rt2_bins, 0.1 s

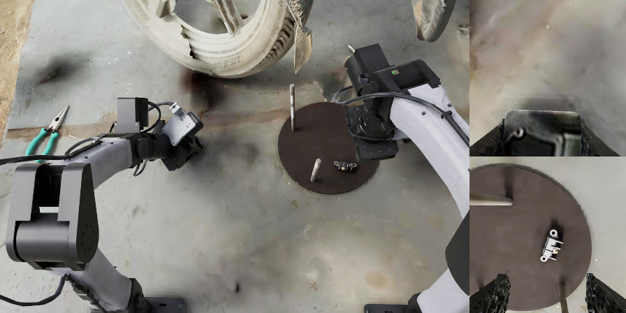R 326 -182 119, 7 -4 -100, -98 -18 -6, 54. L 380 189 15, 37 -54 -76, -79 -61 4, 44. Camera -2 6 854, 38 9 -92, 3 -100 -8

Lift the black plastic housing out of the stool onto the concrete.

0 128 129 126 129 129 124 130 128 128 128 128 128 128 255
